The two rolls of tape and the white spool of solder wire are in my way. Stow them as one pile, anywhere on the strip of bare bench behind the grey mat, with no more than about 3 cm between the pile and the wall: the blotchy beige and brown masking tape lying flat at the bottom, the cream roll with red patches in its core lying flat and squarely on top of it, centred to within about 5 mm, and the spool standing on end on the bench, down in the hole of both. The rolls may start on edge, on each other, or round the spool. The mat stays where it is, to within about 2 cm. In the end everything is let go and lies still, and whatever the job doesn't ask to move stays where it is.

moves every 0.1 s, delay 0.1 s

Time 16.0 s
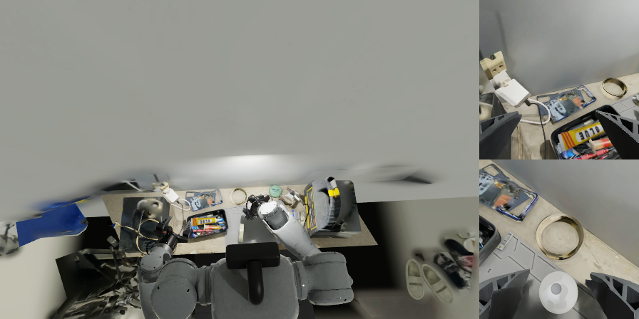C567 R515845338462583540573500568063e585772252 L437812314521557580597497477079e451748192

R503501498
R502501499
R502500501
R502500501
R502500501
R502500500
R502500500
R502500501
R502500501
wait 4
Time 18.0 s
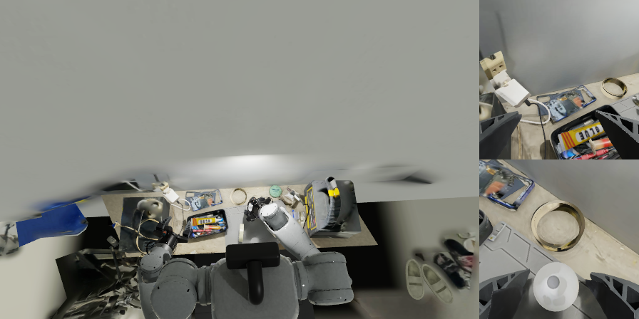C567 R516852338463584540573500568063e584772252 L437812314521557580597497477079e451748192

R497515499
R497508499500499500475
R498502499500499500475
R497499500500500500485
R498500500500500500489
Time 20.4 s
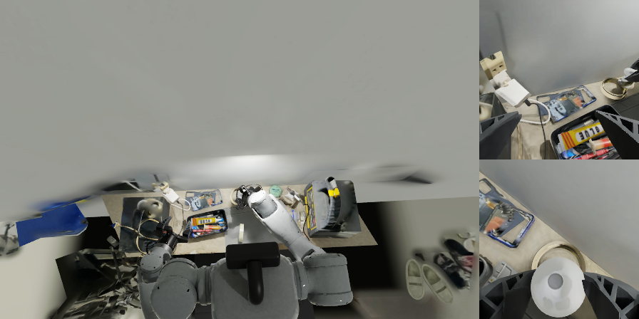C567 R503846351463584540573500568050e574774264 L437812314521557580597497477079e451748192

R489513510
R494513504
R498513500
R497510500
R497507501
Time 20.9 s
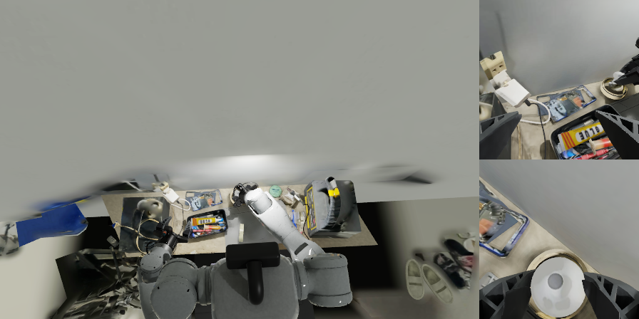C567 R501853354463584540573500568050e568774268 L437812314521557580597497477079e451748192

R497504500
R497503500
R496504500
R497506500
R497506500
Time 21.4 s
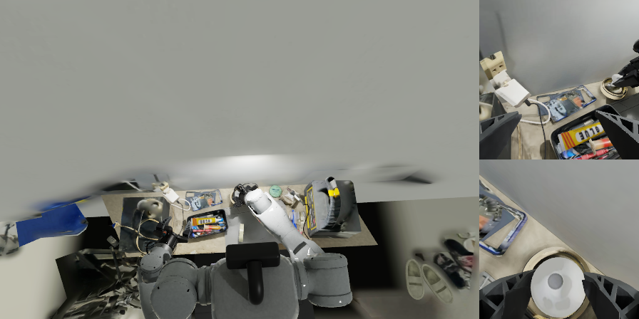C567 R501856354463584540573500568050e567774269 L437812314521557580597497477079e451748192

R497504500
R496501500
R496499500
R497499500
R497499500
R497499500
R497499500
R498499500
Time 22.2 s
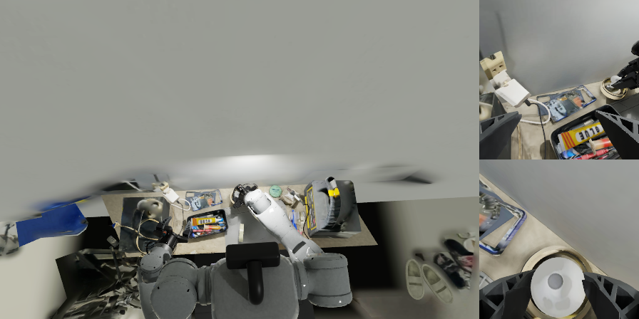C567 R500857354463584540573500568050e567774270 L437812314521557580597497477079e451748192

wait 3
R500501500
R500503501
R500503500500500500514
R500501500500500500508
R500500500500500500505
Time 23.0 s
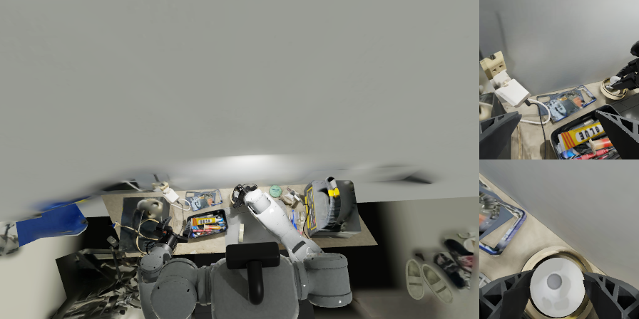C567 R500858355463584540573500568055e567774270 L437812314521557580597497477079e451748192

hold
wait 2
R500488499501498500500
R500476499501496499500
R502474496503489499494
R503477492505484498494
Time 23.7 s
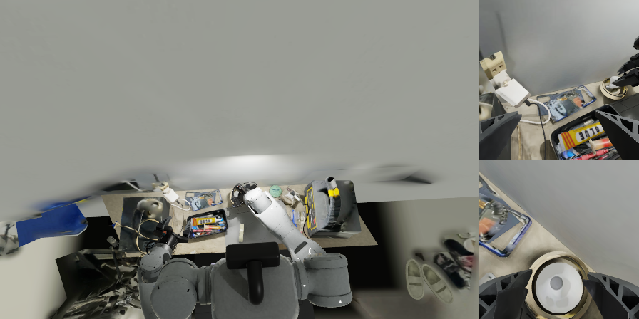C567 R499851354461583539569499572057e570773270 L437812314521557580597497477079e451748192

R508484488506482497493
R507486485506481498495
R510492480506481498493
R511495478507481498495
R512499475507481498493
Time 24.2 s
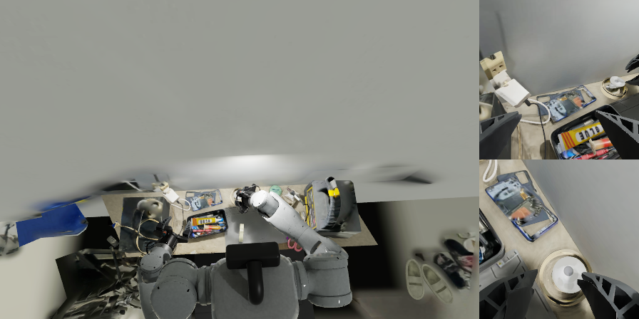C567 R501844347451581533543489590046e585770271 L437812314521557580597497477079e451748192

R513500473506482498495
R513500472505482498493
R513499472506481498500
R513499473506481498493
R513500473506482499495
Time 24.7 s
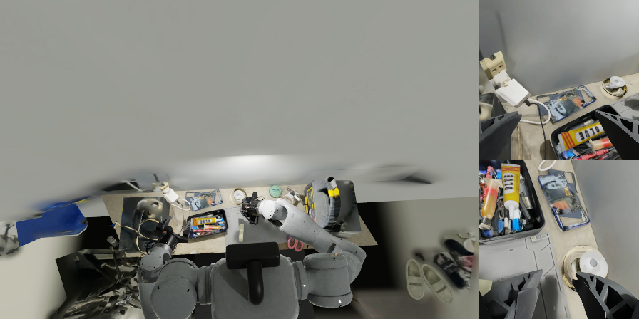C567 R506842334443579525510477597036e598764270 L437812314521557580597497477079e451748192

R511500477505485500495
R510500481504488499500
R506500489514478496500
R503501496524467493500
R502501499528464491500
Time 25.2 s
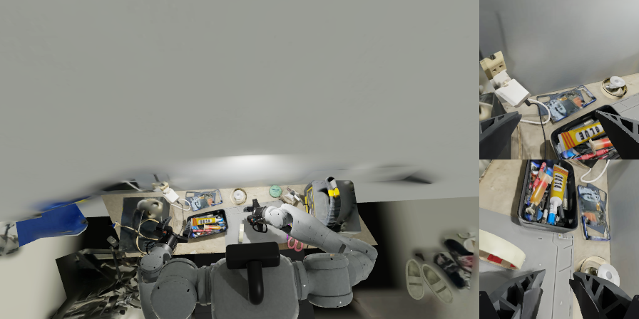C567 R509842325439577518475459588031e606758270 L437812314521557580597497477079e451748192

R502500501529464491500
R502500500528464492500
R502500501528464492500
R502500501528464492500
R502501500528464492500
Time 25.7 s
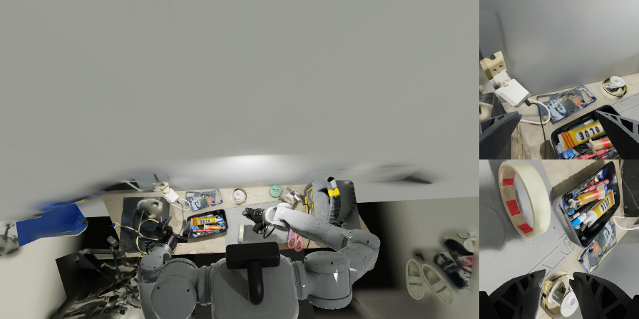C567 R509842325439577518426436522031e608753278 L437812314521557580597497477079e451748192

R503501500528464492500
R503501500528464491500
R503501501528464491500
R502500501528464492500
R505502494517475495500
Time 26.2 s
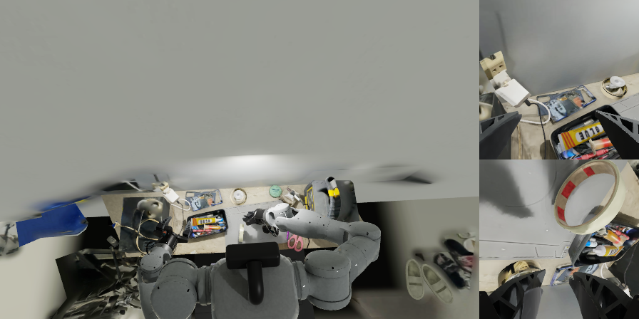C567 R509842325439577518430459441031e609749283 L437812314521557580597497477079e451748192

R507503487507487499500
R508503479505487500500
R509504473505484500500
R510504472505484501500
R511504472505484501500
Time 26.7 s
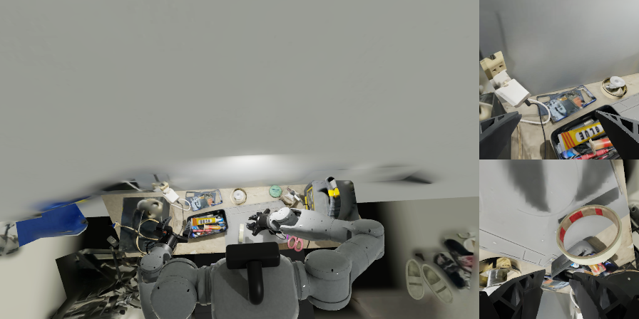C567 R511843316436576511453472416031e611746285 L437812314521557580597497477079e451748192

R511505471506483501500
R509504473506484501500
R507503483503491501500
R504505486502492501500
R502507485503491501500
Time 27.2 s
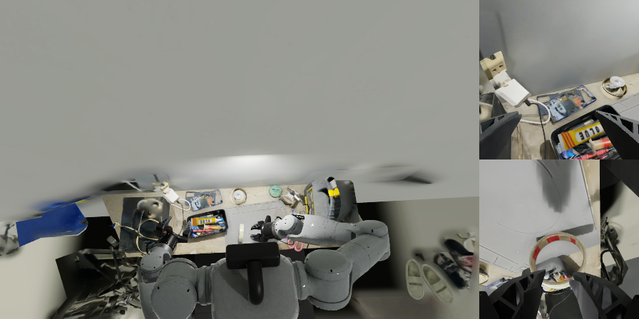C567 R514845304432574502476480405031e614744284 L437812314521557580597497477079e451748192

R502508484502491500500
R500505487502493501500
R501505491502495501500
R501506493501496501500
R501506493500496500500
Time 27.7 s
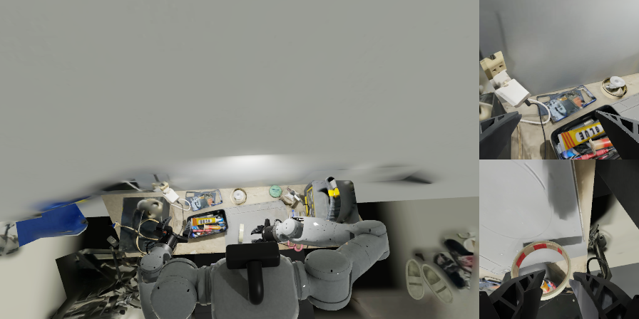C567 R515848299432573497488484402031e613744284 L437812314521557580597497477079e451748192

R501506494501496500500
R500505494501496501500
R500505494501497501500
R500504495500498500500
R500503496
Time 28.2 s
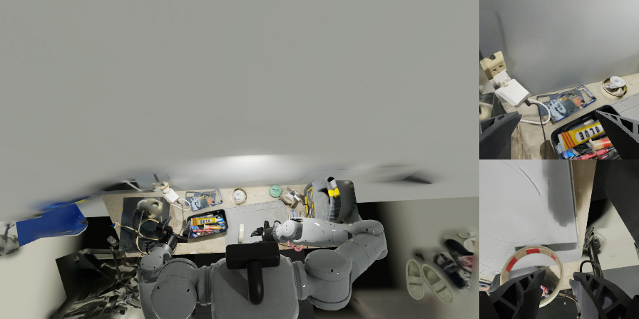C567 R515850296431572494494486401031e612745284 L437812314521557580597497477079e451748192

R500501498
hold
hold
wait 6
R493508500
R485515500
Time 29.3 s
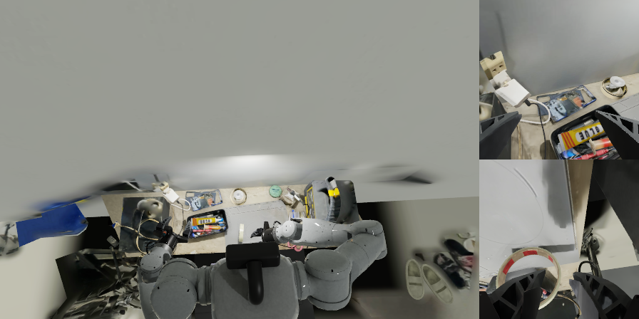C567 R515851295432573493495486401031e611746284 L437812314521557580597497477079e451748192

R479511500501500500495
R478505501501500501495
R481501503
R484500504
R491499504
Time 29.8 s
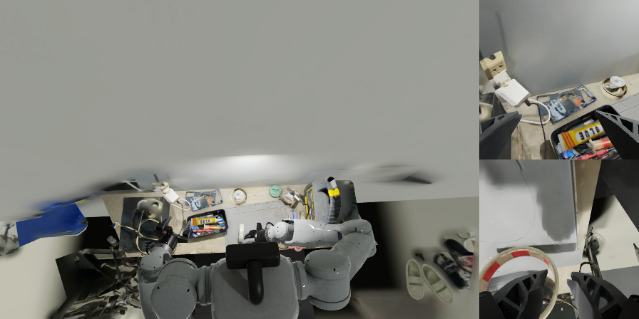C567 R506855295431572493496486401027e605751286 L437812314521557580597497477079e451748192

R495499503
R499499503500500500474
R499499503500500500474
R499499503500501500487
R498499503501501500495
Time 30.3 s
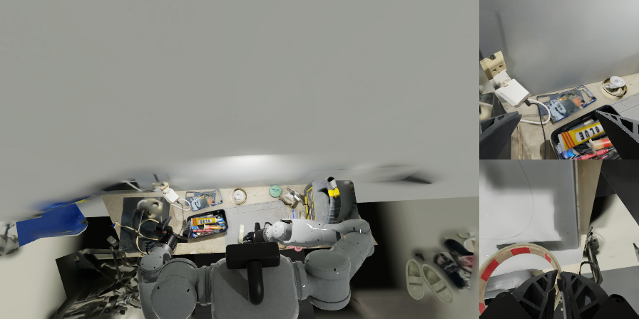C567 R505855295432573492496485401006e604752286 L437812314521557580597497477079e451748192

R498499503501500500495
R499499503501500500495
R499488503
R499478503
R498472505
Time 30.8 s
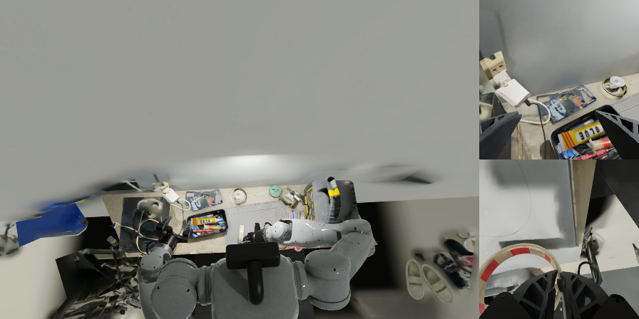C567 R505853294432573492496485401006e605751286 L437812314521557580597497477079e451748192

R499471505
R499482505
R499493506
R500499504
R500499504
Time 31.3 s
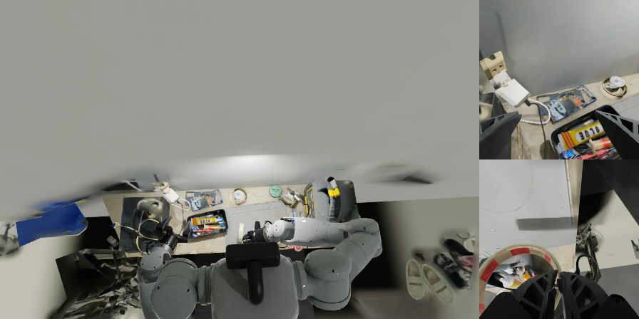C567 R505844294432573492496486401006e609747286 L437812314521557580597497477079e451748192

R500499504
R500499504
R500499504
R500499503
R500499502
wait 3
R500500500485515499495
R500500500471531497495
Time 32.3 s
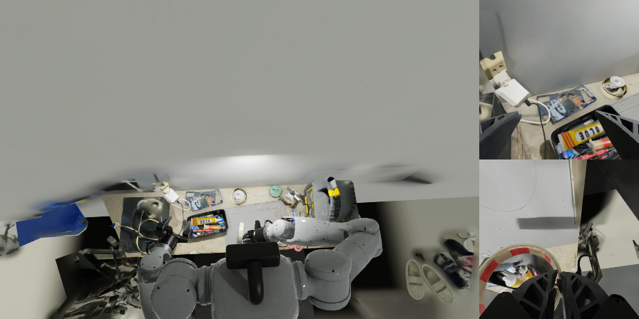C567 R505844295432573493491482402006e609748285 L437812314521557580597497477079e451748192

R501501499466536496495
R500501497466535496495
R499500498467535496495
R499500497467536497495
R498500497466536497495
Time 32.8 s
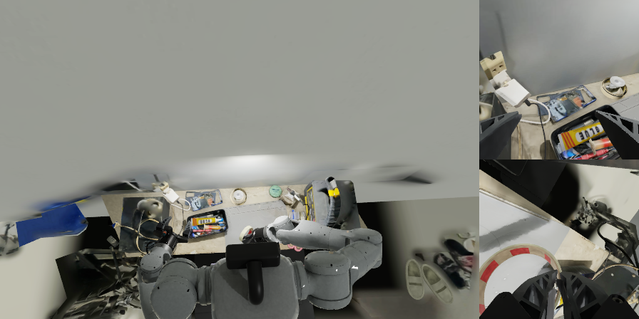C567 R505844296432573493438438452006e610751277 L437812314521557580597497477079e451748192

R499501497466536497495
R497499498466536497495
R498500497466535497495
R497499498467535497495
R498500498467536496495
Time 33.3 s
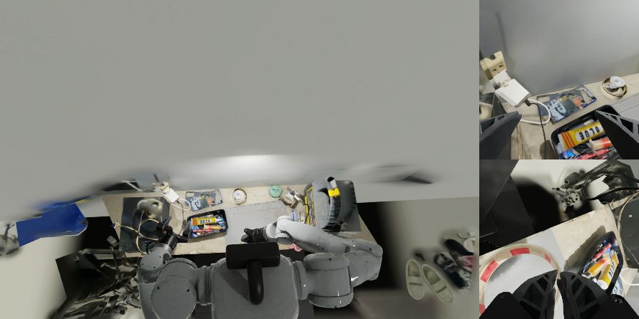C567 R505844296432573493432440541006e609756269 L437812314521557580597497477079e451748192

R497500498466536497495
R497500498466536497495
R499501499466536496495
R498500498466536496495
R498500507481525499495
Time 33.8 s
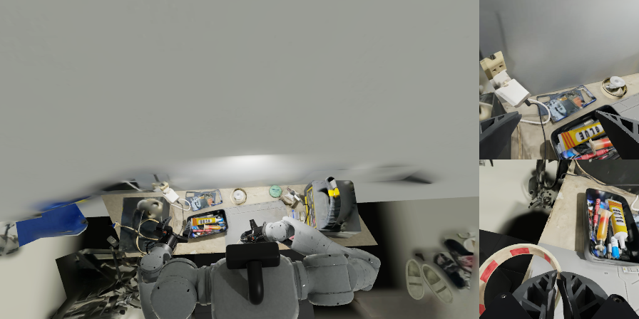C567 R505844296432573493479489597006e607759261 L437812314521557580597497477079e451748192

R499500516495515501495
R501500526500516501495
R500499531500519501495
R500499532499520501495
R500499532499520501495
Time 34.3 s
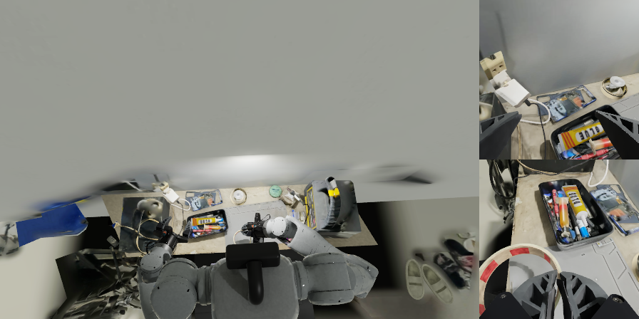C567 R505843308431572510514499599006e604762255 L437812314521557580597497477079e451748192

R501500533500520501495
R500500532500520501495
R501500532500520501495
R500500532500519502495
R501501532500520502495
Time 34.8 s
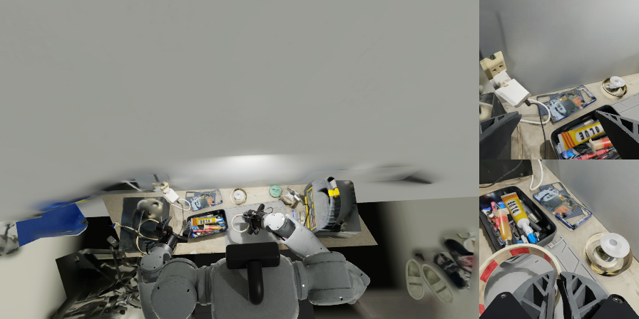C567 R507843325438570534547499588006e596767251 L437812314521557580597497477079e451748192

R501502533500520501495
R500502532500520501495
R500501533500520501495
R500501532500520501495
R500502533500520501495
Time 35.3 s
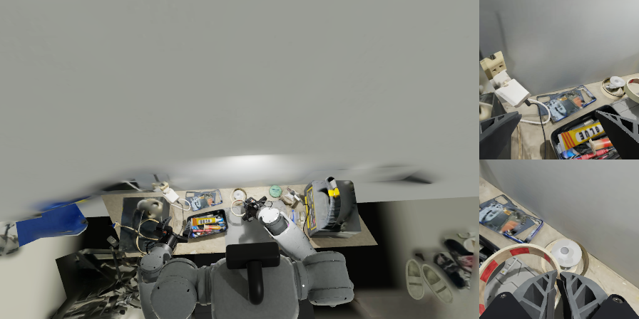C567 R508843343453569554575499566006e583772248 L437812314521557580597497477079e451748192

R500503532500520501495
R499505530500519501495
R498504517500511501495
R497510509500504501495
R500516507
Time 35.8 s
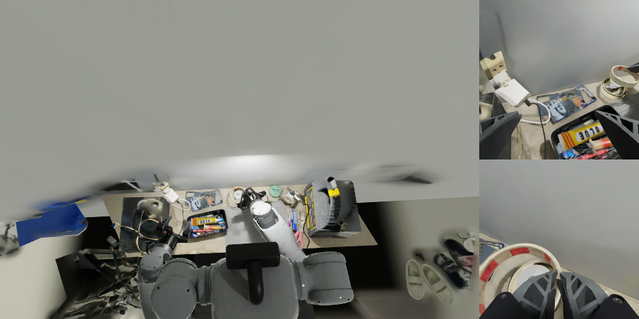C567 R509845356468568566590500544006e569775250 L437812314521557580597497477079e451748192

R500517506
R499513505
R498511503
R498507502
R498506501
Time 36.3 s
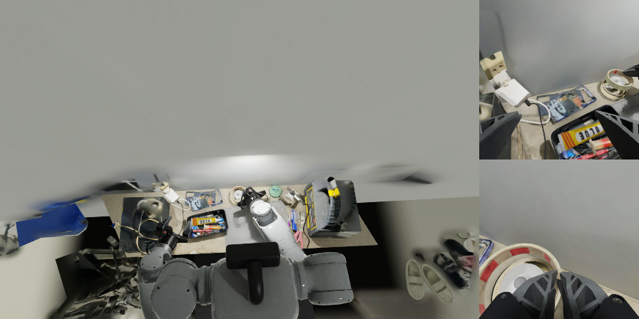C567 R509851358469568566590500543006e567776254 L437812314521557580597497477079e451748192

R498506500
R499507499
R498507499
R498507499
R498505499
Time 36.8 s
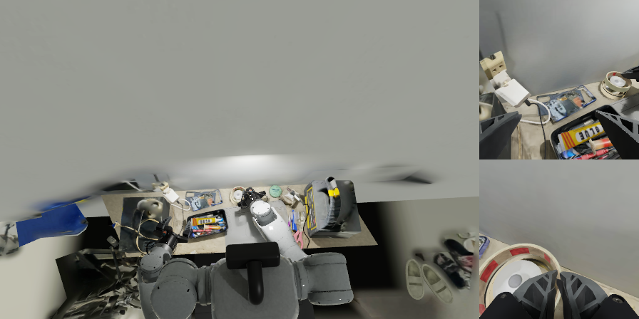C567 R510854359469568566590500543006e566776255 L437812314521557580597497477079e451748192

R498502499
R497500499
R497500499
R497500499
R497500499
hold
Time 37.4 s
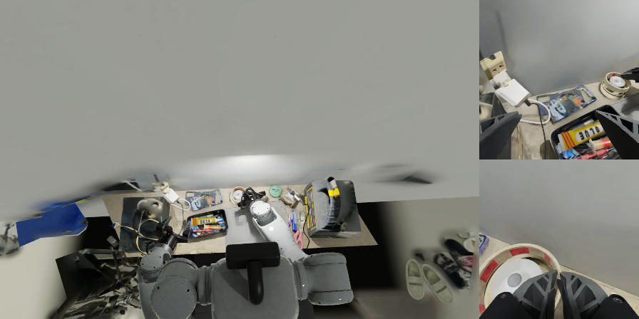C567 R509855359469568566590500543006e566776255 L437812314521557580597497477079e451748192

hold
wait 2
R500503500
R501505500
R500505500
R499504500
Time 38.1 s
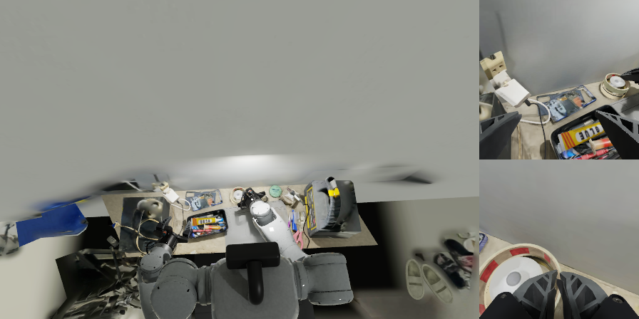C567 R509857359469568566590500543006e565776256 L437812314521557580597497477079e451748192

R499503500
R500503500
R500504499
R500500500
R500500500
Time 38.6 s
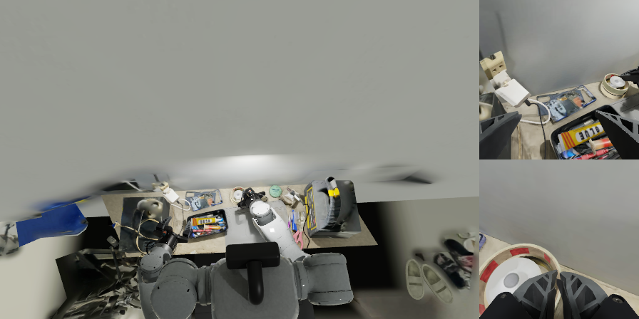C567 R509857359469568567590500543006e565776256 L437812314521557580597497477079e451748192

hold
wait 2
R500500499
R500499498
R500499498
R501500497
